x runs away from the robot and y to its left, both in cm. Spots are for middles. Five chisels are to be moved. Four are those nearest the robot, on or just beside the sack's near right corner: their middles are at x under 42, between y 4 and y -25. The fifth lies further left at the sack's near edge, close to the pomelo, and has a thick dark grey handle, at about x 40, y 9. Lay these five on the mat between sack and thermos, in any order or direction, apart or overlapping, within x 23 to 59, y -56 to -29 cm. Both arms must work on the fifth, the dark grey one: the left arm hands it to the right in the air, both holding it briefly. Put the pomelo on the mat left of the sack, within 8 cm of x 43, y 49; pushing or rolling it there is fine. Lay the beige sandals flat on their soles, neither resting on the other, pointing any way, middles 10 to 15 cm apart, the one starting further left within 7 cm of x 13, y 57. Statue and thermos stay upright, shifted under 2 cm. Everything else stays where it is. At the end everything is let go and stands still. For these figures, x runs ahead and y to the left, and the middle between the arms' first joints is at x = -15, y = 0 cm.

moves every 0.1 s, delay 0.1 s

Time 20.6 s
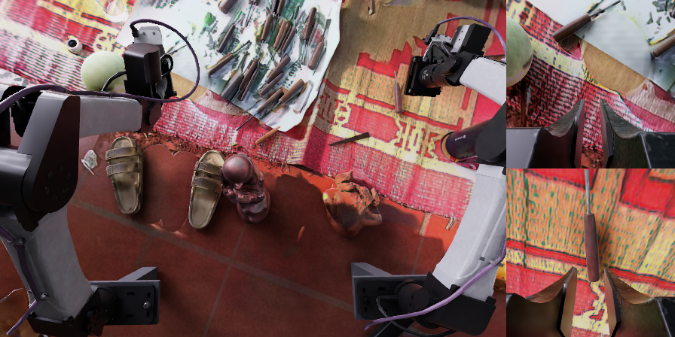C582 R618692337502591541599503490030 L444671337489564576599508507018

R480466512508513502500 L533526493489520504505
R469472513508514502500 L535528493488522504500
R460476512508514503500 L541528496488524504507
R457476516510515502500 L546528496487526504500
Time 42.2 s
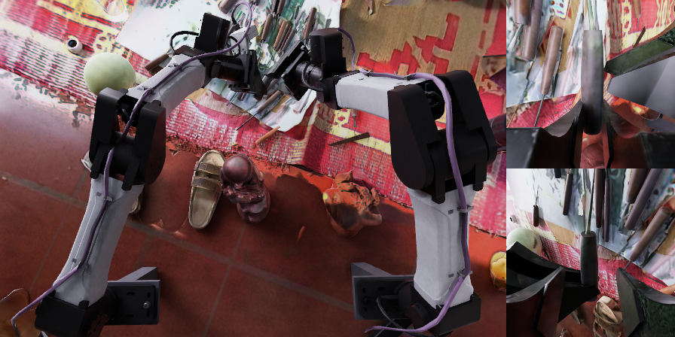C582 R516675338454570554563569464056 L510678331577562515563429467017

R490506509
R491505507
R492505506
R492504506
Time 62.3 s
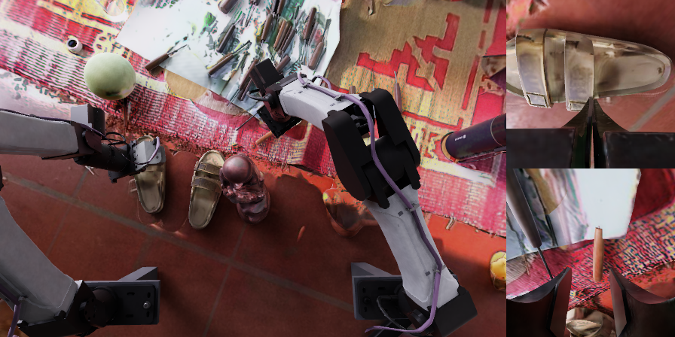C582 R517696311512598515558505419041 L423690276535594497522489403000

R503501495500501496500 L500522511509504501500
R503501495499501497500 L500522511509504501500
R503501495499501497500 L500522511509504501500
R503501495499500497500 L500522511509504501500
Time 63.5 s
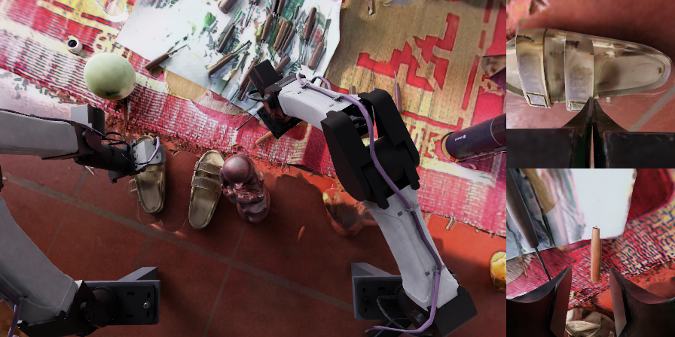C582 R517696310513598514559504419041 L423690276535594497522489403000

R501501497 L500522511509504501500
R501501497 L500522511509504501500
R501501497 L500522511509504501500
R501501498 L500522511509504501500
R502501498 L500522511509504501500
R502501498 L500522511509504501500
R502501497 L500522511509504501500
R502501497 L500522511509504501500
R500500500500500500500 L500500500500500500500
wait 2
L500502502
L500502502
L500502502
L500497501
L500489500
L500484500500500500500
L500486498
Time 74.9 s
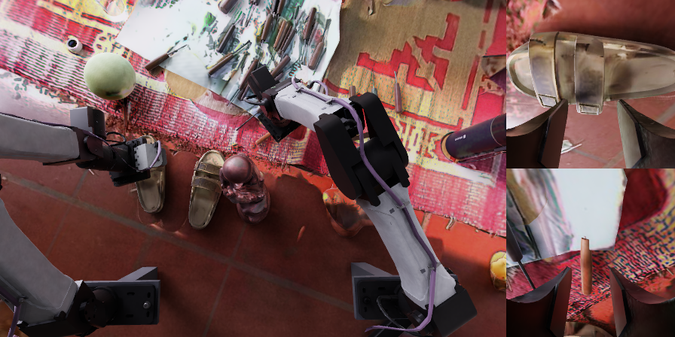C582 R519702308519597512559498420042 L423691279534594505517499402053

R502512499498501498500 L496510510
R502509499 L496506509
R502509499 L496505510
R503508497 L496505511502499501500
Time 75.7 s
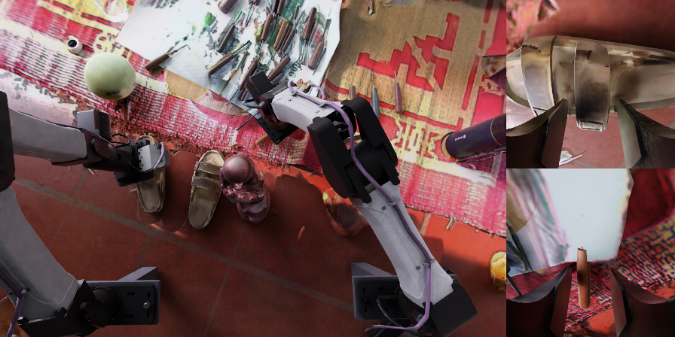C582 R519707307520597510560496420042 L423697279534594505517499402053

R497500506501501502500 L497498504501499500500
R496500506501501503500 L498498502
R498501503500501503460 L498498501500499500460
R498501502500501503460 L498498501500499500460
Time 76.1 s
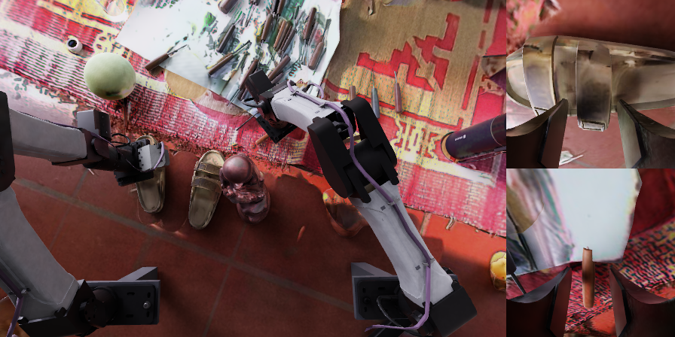C582 R518707308520597511560497420032 L423697279534594505517499402046

R498501502500501503477 L498498502500499500462
R497501502500501503490 L498498502500499500473
R497501502500501503490 L498498502500499500473
R497501502500501503490 L498498502500499500473
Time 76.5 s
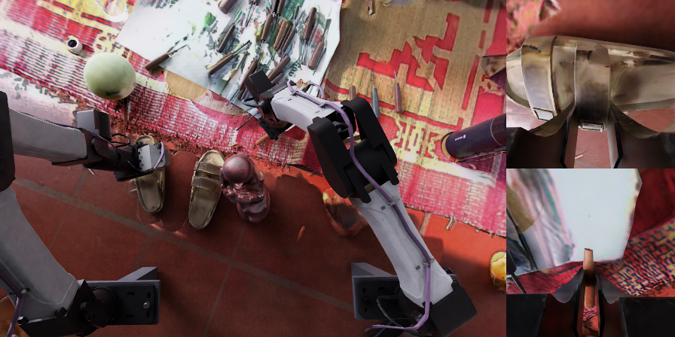C582 R518707308520597511560497420011 L423697279534594505517499402028

R497501501 L498498502
R497501501 L498498502
R497501501 L498498502
R497501501 L499498502
R497501502 L499498502
R497501501 L499498502
R497501501 L499498502
R497501502 L500498502
R497501502 L500498501
R497501502 L500498501
R498501502 L499498501
R498501502 L499498501
R498501502 L499498501
R496480506503501504490 L499480500
R495459510506501505490 L499462499
R500446511507500506490 L495449498
R502435517509499506490 L491443499
R509434529511494506490 L480452499501495500490
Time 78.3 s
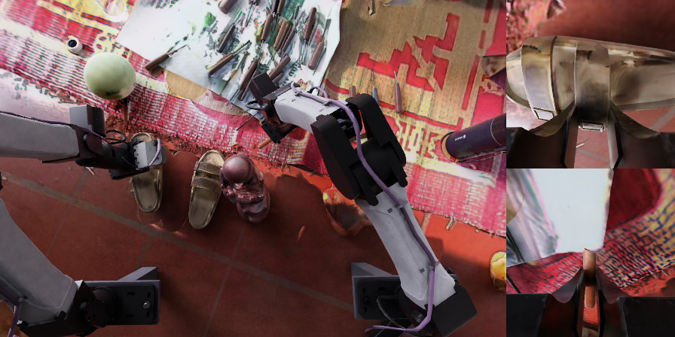C582 R520703305518598509559497419011 L422688281534594506517500402028

R519441532510489505490 L471463495499492500490
R531458529507485503490 L465483486495489499490
R538472525504482501490 L463495483494489498490
R540479523503480500490 L460498489496489499490
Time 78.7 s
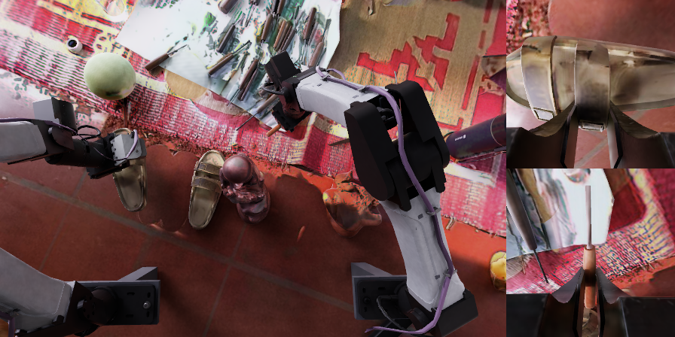C582 R527691311512598515563504423011 L413680279533594508527499404028

R539480523503478500490 L458499492497489499490
R538478524504477500490 L458501492498490499490
R537477525505477500490 L458502491497491499490
R539478525506477500490 L459502490497491499490
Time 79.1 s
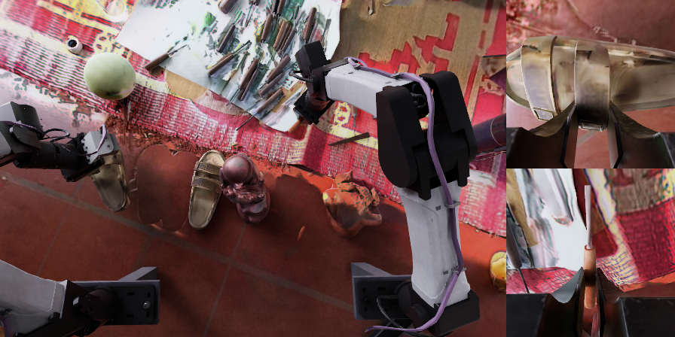C582 R541691315510599514574502433011 L398679278532594513541498409028

R539477525507477500490 L459501491497492499490
R538485523506478499490 L459501491498492499490
R537492521504478499490 L459501491497492499490
R537492522505478499490 L459501491498493498490
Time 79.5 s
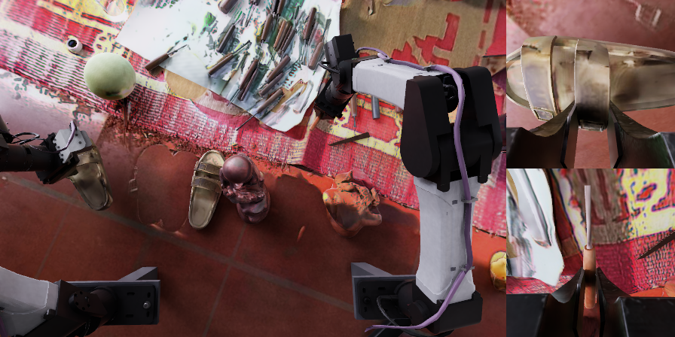C582 R554692318507599515584502446011 L383679278530594517551499414028

R539493524505477499490 L460501491498494498490
R542494525505477498490 L461503491498495498490
R543496525505476497490 L463505491498495498490
R543497522505475496490 L470510493498495498490
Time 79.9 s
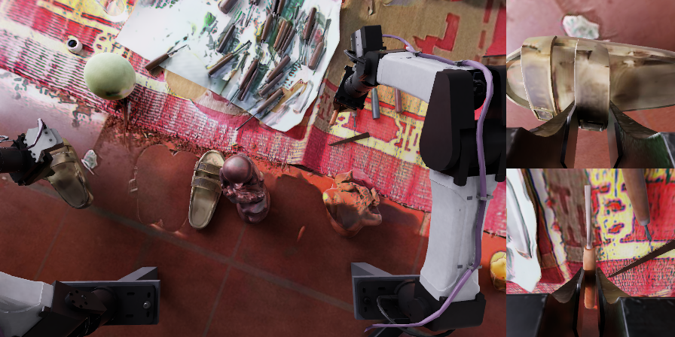C582 R567690324504598518592504461011 L368679277528594520558500419028

R543498518505475496490 L477513493498495498490
R542500518505474495490 L485517494498498498490
R541501520505474495490 L489519495
R534505520505476495490 L493519495
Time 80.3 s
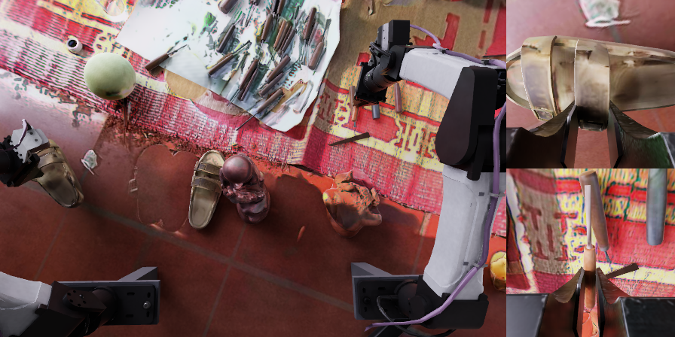C582 R579691327502598520597503477011 L360682277527594522562500422028

R527508517504479496490 L495518495
R518511512502484497490 L496517496
R513513510500489498490 L495517497
R510513508499493498490 L495517499
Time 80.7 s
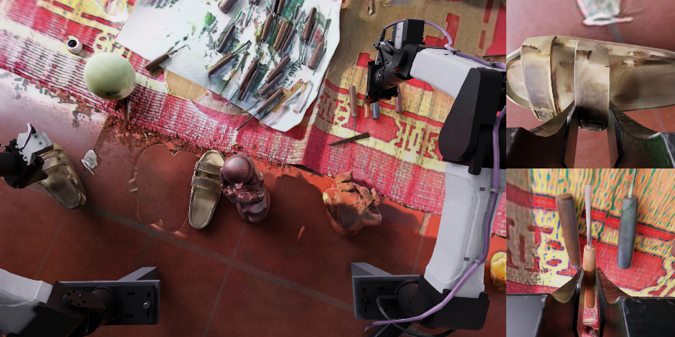C582 R588694331501597523600501494011 L359688276528594520562498422028

R509513506498495499490 L495517499
R507512501497496499490 L494517500
R506512498497497499490 L493517501502500503490
R505507497497497499490 L492512502502500503490
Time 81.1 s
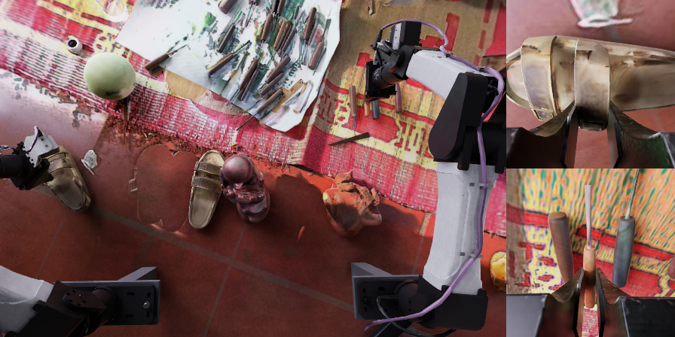C582 R590700334501597523600500498011 L360693275530594519562496421028

R504506498497497500490 L492508502502500503490
R504505500498497500490 L494505501
R504505501498497499490 L494504500
R504507498498498499490 L495504499
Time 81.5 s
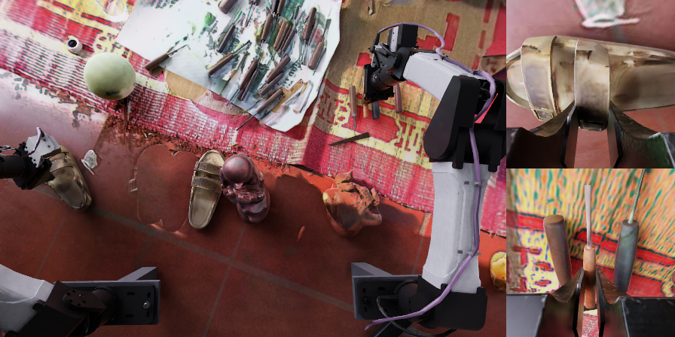C582 R590703334500598522600500499011 L359695276528594520562498421027

R504507498497498499490 L496504499
R504507498497498499490 L496504499
R504505499498498499490 L496504498
R504501498498498499490 L496504498
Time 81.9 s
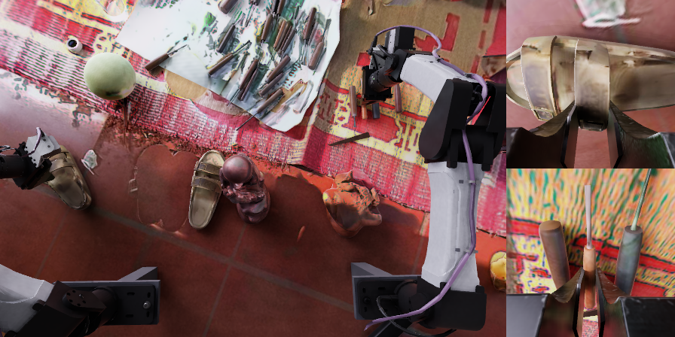C582 R590706334500598521600500499011 L359695276528594520562498421027

R504499498 L496504498
R504498499 L496504498
R504498499 L496504498
R504499498 L497504498
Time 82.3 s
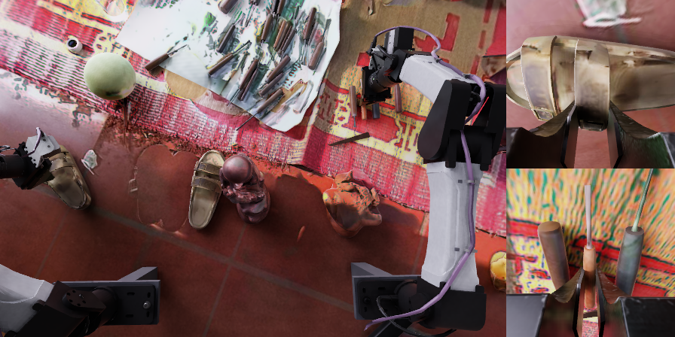C582 R590706334500598520600500499011 L358695276528594521562499421027

R504499498 L498503499
R504499498 L499502500
R504499498
R504499498
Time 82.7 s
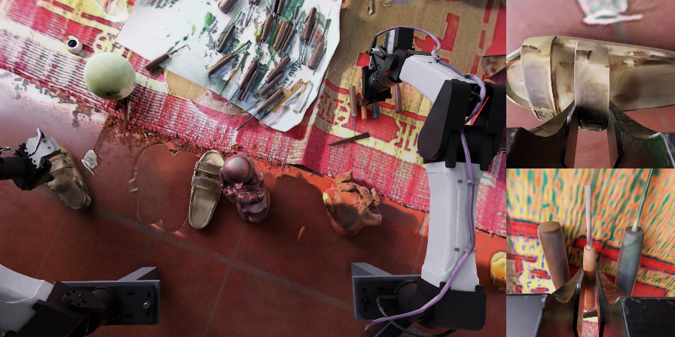C582 R590706333500598520600500499011 L358696276528594521562499421027

R504499498
R504499498
R504498499
R504499499
R504499499
R503499500
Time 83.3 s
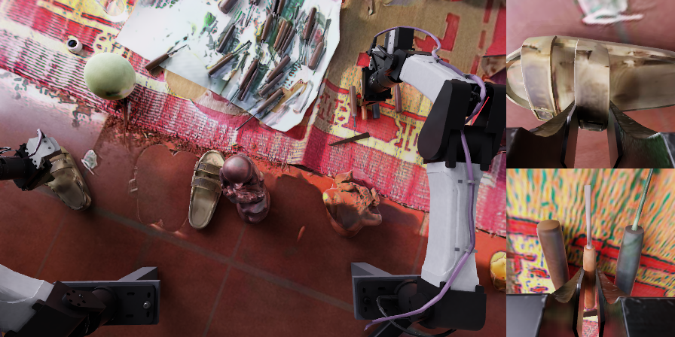C582 R590706333500598520600500499011 L358696275528594520562499421027

R503499500499498499518 L499499501500500500524
R503499499499498499518 L499499501500500500524
R503499499499498499515 L500499500500500500521
R503499498
R503499498
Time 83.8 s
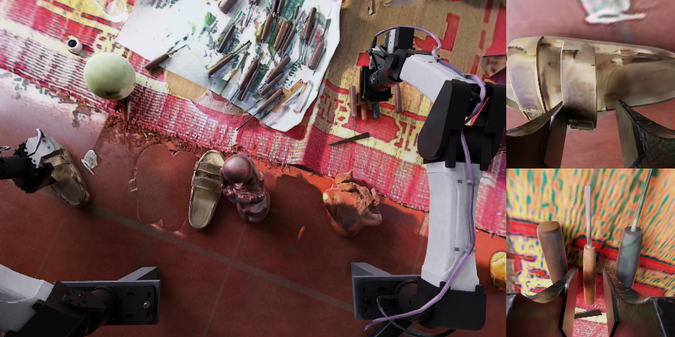C582 R590706334500598520600500500027 L357696276527594521562500421050

R503499498
R503499498
R506476507503502498500 L501477503502501498500
R509453516508506496500 L501455507505503497500
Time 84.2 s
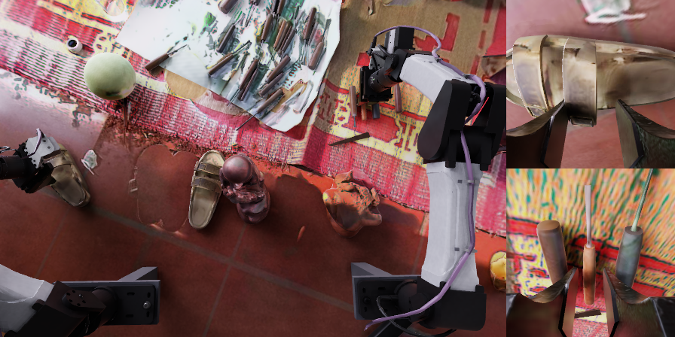C582 R590706333500598519600500500028 L357696276527594521562500421050

R508441510506508496500 L502441507506504495500
R507427513507510496500 L502430507507504495500
R498423518509510496500 L511433503507504493500
R488428513509510497500 L522441498505505491500
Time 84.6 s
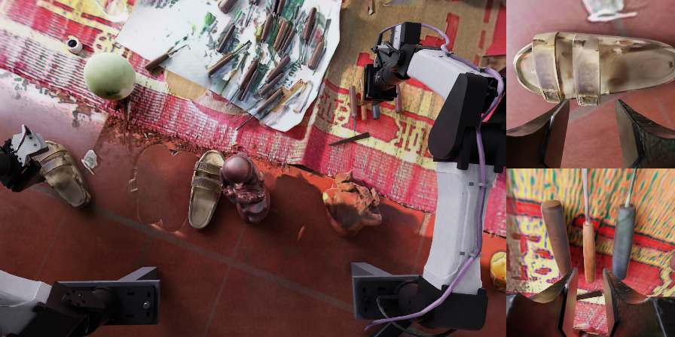C582 R591699331501598518600500497028 L357687276529593522559500419050

R475444509508511497500 L536454500505507491500
R465456510509511498500 L547464503506508492500
R456468511510511498500 L554474503506506492500
R453474509509511498500 L556479505506505492500
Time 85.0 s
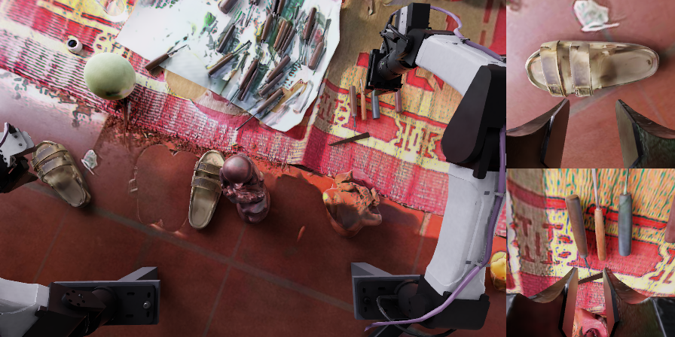C582 R584684332504597523599499487028 L363674275535590524555501416050

R455475512511512498505 L553483508507504494500
R457473516512513498505 L548484510508503495500
R458471516513514499505 L546484510509503495500
R457470518515514500500 L546484511509504495500
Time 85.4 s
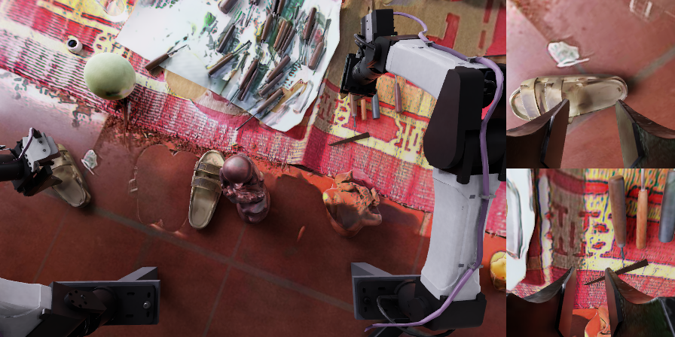C582 R569685330506597523598499480032 L380673274543587522549498413050

R456470516516516501500 L546485511510506494500
R455471517516517502500 L547485511510509493500
R455470517517518503500 L548485510511509492500
R454470518518518503500 L549485509511510491500
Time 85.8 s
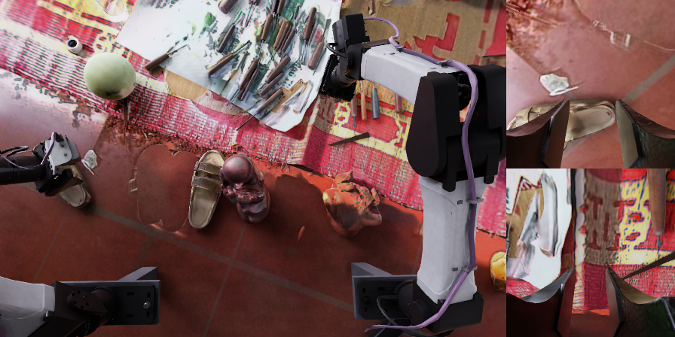C582 R555685329508596527595501470033 L394673274550584522542499409050

R454470517518519503505 L550485508511510491500
R453469518518519504505 L550485509511511491500
R457479513516518504500 L551484508510511490500
R463490508513517503500 L551484507510511490500
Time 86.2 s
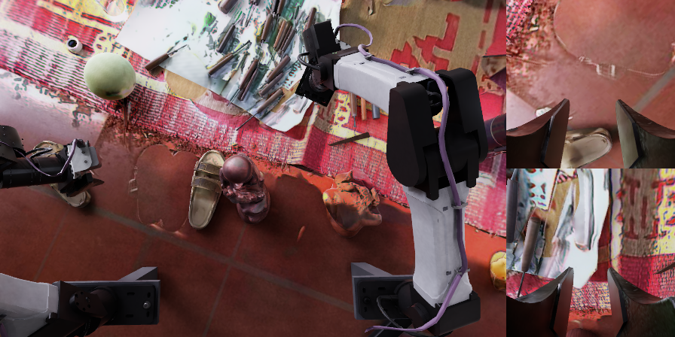C582 R541684328510594533590505457038 L408672274558579519531500405050

R463492507513518504500 L551484506510511489500
R460493506513519506500 L551484505509511489500
R456492507514519507500 L551489502507510488500
R453492508515518508500 L550494497504510487500
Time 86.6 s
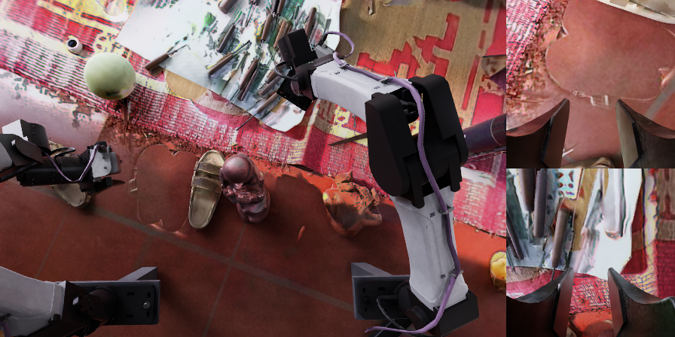C582 R529684327511592538583513446038 L422672274567573515519502402050

R459495508514518508505 L551497495503510487500
R465499509513517507505 L553501493502511486500
R475504509511516506500 L553507490500511488500
R480507510510515505500 L551510489499511490500
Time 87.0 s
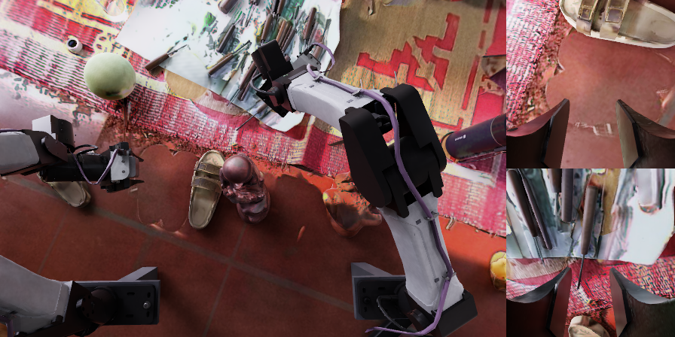C582 R517684326509590543576521439042 L433672274573568509509504400050

R484507511508511503500 L541510492499509493500
R484506513506508501500 L533510495499508495500
R486506512505505500500 L525510495498505496500
R490507508503504498500 L522510496498504497500
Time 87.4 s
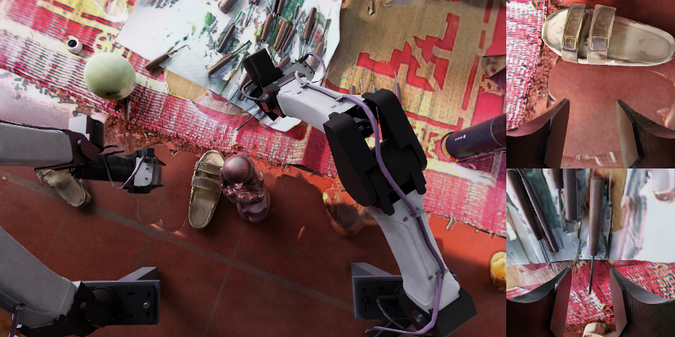C582 R512688327510589545569527432042 L446677271576565498494504400050

R495510502501503496500 L520508498498504497500
R498513500499503495500 L520507499499504497500
R500514498499502495500 L519507498498504497500
R501513498499502495500 L518506496498503498500
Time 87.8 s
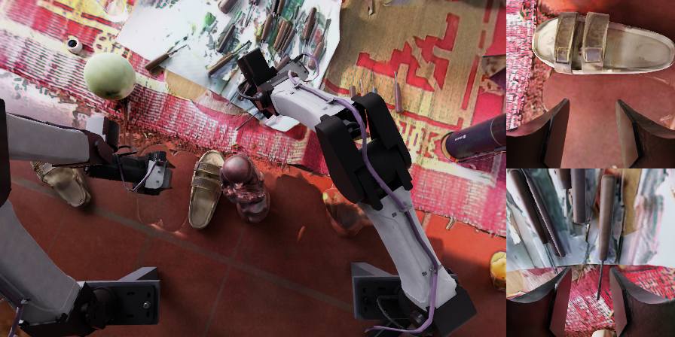C582 R510692329510589545568526431042 L450681271575565493487504401050

R501508498500502496500 L514503497498502497500
R500503500501502496500 L513503497498501498500
R499499501502502497500 L512503497497501498500
R499498502503502497500 L513503497497502498500
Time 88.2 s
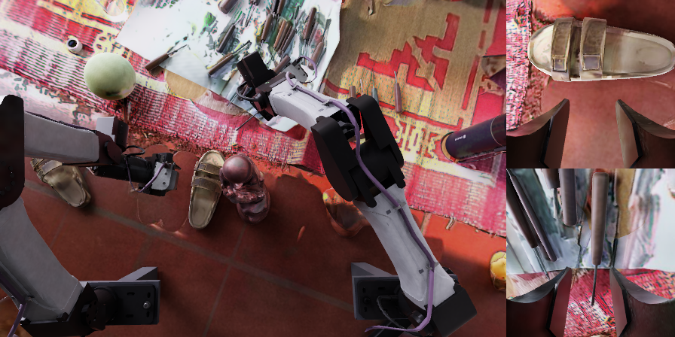C582 R510695328512590542568523431042 L453683270575565490484504401050

R499498501503502497500 L514504496497502498500
R499498501502502497500 L513504496497502498500
R499498501502502497500 L513504494497502498500
R499498501503502497500 L511502496497501498500
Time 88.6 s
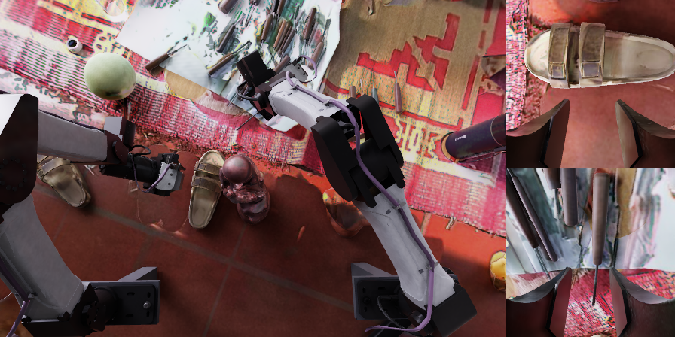C582 R510695328512590542568523431042 L455685270575565487481503402050

R499499500503502497500 L509500496497500498500
R499500500503502497500 L507499497497499498500
R500500500503502497500 L506499497497499498500
R500500500502502497500 L506499496497499498500
R500500500502502497500 L506499496497499498500
R500500500502502497500 L506498496497499498500
R499499501503502497500 L506498496497499498500
R499499501503502497500 L506498496497499498500
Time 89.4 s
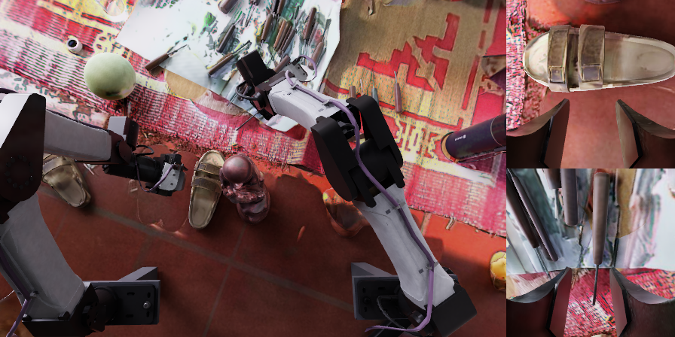C582 R510695328513590542568523430042 L456686270574566486480503402050

R499499501502501498500 L506498496497499498500
L506498496497499498500
L506498496497499498500
L505498496498499498500
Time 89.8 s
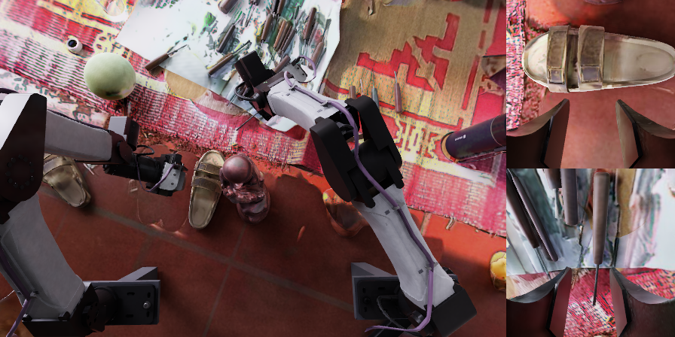C582 R510695328513590542568523430042 L457686270574565486480502402050

L504498497
L503498498
L503498498
L503498497
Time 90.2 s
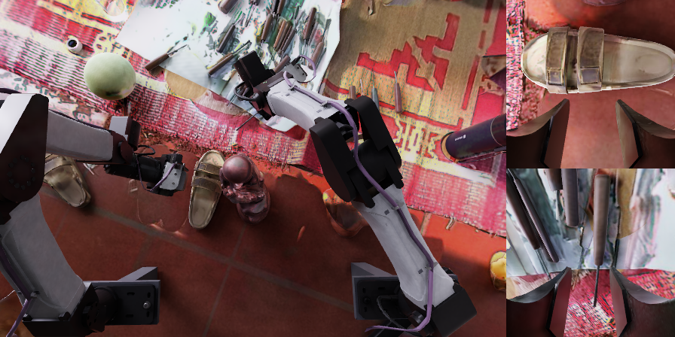C582 R510695329514589543568523430042 L457686270574565486480501402050

L503498498
L503498497
L503498498
L503498498
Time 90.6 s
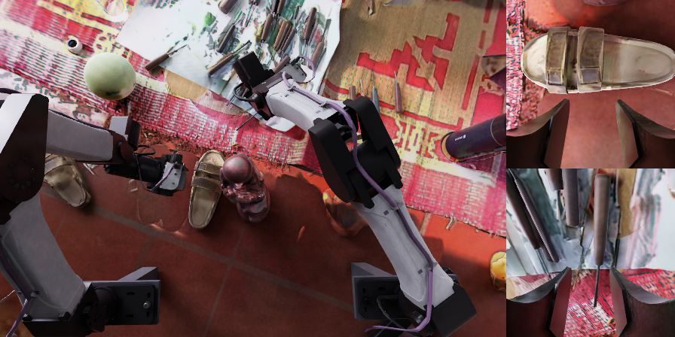C582 R510695328515589544568523430042 L457686270574565486480501402050

L503498497
L503498498
R500505500 L510501499500500496500
R500510500500501500500 L518504500500500495500
R500513500 L522507499500500495500
R500514500499501499500 L522508500499499495500
R500512500 L519508501499498496500
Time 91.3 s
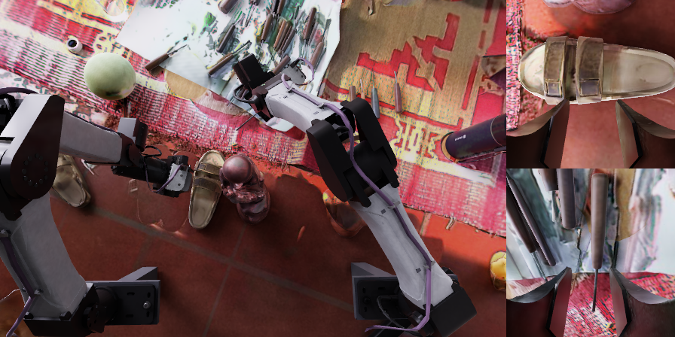C582 R510698328515589543567522429042 L461688269575564484479501402050

R499510501499501499500 L517508501499498497500
R500510499 L516507501500498497500
R500511499 L515507501
R501512497498500499500 L514507501500499498500
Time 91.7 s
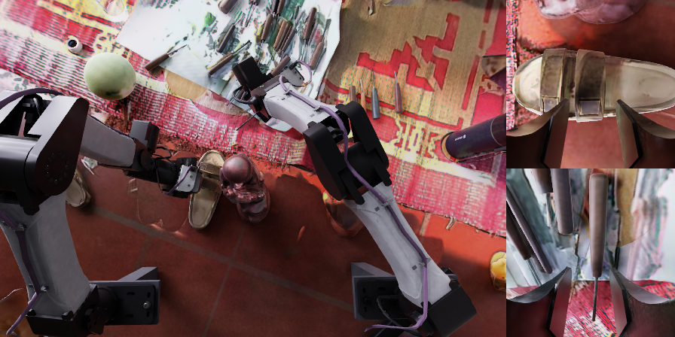C582 R510702329516589543567522429042 L466691268576563484479500402050

R501512498 L513507499
R500508499 L510504499
R500504498 L509503501
L508503501
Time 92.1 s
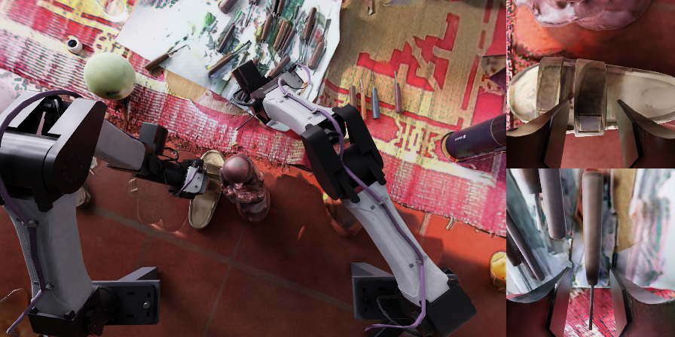C582 R510705329517589541567520428042 L469694267576563483479499402050

L509504500
L508503499
L506501499
R499499500499499500500 L504499500
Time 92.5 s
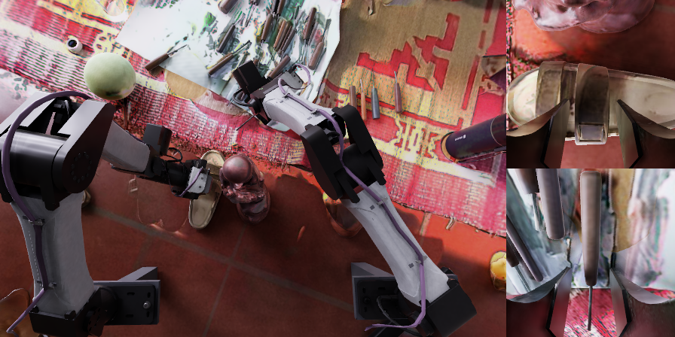C582 R510706328517589541567520428042 L471695267576563484480499402050

R499499500499499500460 L501500499500499499500
R499500500499499500460 L499501498499500500500
R501502498499499500477 L499501498499500500460
R501503497499499500485 L499501498500500500460
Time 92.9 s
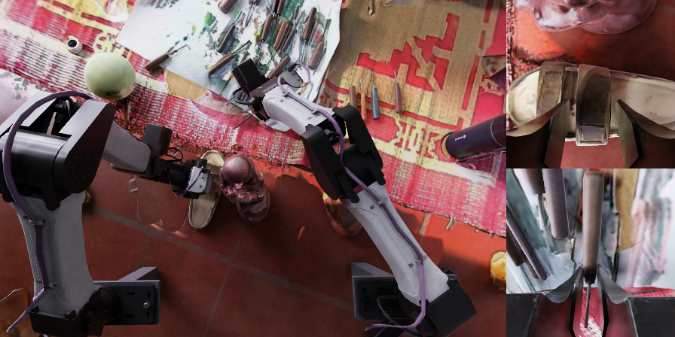C582 R510705329517589541567520428015 L471695268576563484480499402042

R501502497499499500485 L499501498500500500466
R501502497499499500485 L499501498500500500471
R501502497 L499500499500500500471
R501502497 L499500499500500500471
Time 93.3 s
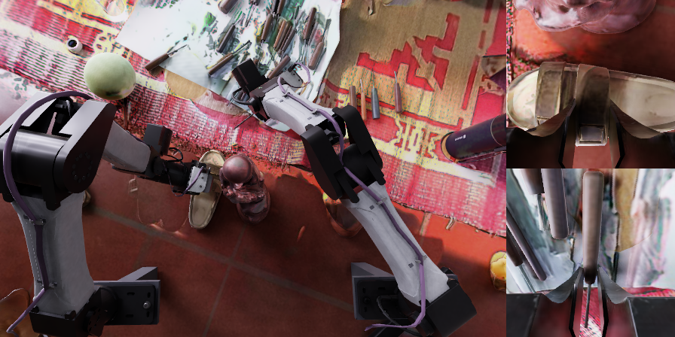C582 R510705329517589541567520428015 L471695268576563484480499402030

R501502497
R501502497
R501502497
R501502497
R501502497
R501502497
R501502497
R501502497
R501502497
R501502497 L500501498
R501502497 L500501498
R501502497
R501502497
R496479504503500502490 L492484503501500500490
R492455511507500504490 L484467507502500500490
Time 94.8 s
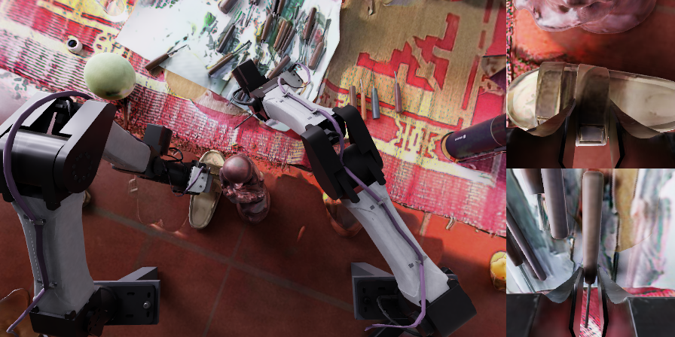C582 R510705329517589542567521428015 L471695268576563484480499402030

R500441514508500505490 L475457511503500502490
R503427524512500506490 L470451520505500503490
R497432532514500508490 L479462519506502502490
R500435537513495509490 L477468511503502502490
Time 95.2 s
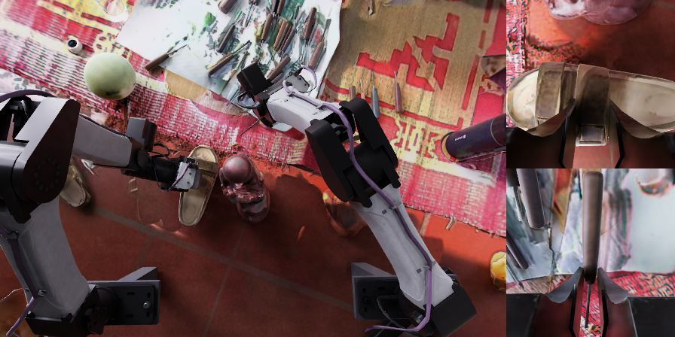C582 R514699323519590539567517428015 L464687270575564487482501402030

R510444535509492508490 L473469508501501502490
R526457528505489504490 L464469508499494501490
R533462529505488503490 L459469512500487501490
R535465530506487502490 L459475518501485501490
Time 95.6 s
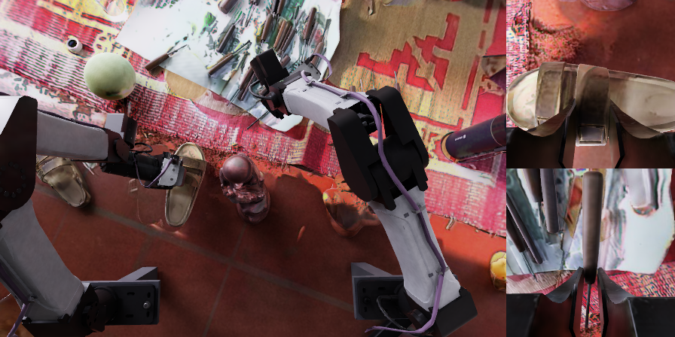C582 R521691326515590540571519432015 L455682271575565489487499401030

R533466530506486502490 L460480520502486501490
R531465532507485502490 L461490514499485500490
R531465533507485501490 L459497512497484500490
R532465533508485501490 L457497515498484500490
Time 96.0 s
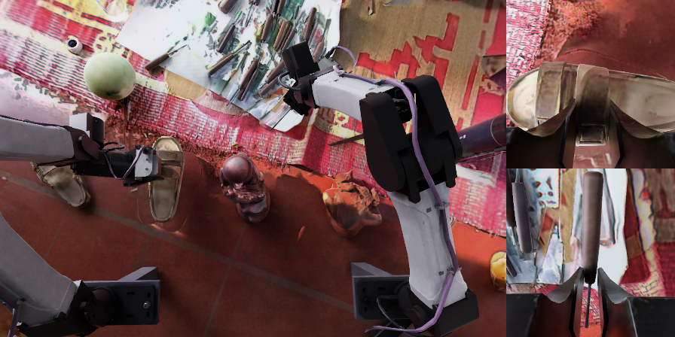C582 R535691327513592537578514439015 L442679275576565502505498400030

R534465532508485501490 L457497515497484500490
R536466531509485501490 L460495515497485498490
R537466532510485501490 L463493515498485496490
R537466533510485500490 L463493515498485496490
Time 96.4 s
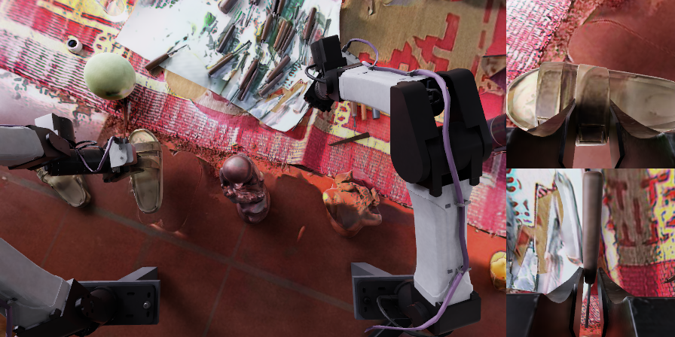C582 R549691328510593535585510448015 L428679281574565516522500402030

R537466534511485500490 L463493514497484496490
R537466535511484500490 L463493515497484495490
R538466534511484500490 L463493515498484495490
R537474528508485500490 L462493515498485495490
